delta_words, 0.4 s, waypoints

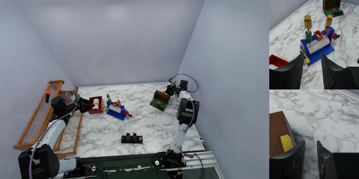R 293 780 684, -53 46 71, 81 3 59, 24. L -318 628 447, 82 8 56, 56 0 -83, 33. Camera 879, -1 74 68, 100 2 0

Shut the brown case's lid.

R left 34 up 29 near 47 cw 1 tipright 1 open 1 L right 0 tipaway 0 open 1
